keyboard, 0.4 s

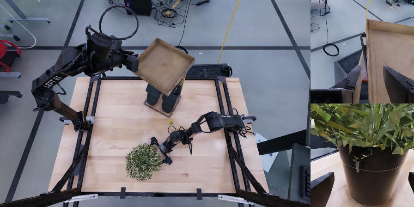R -33 889 60, -80 10 -59, -59 -1 80, 79. L -93 473 437, 63 43 64, 76 -20 -62, 22. Camera 931, -1 91 41, 100 1 0

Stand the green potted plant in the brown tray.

R> a7 f1 s5 j1 L> a14 r10 s15
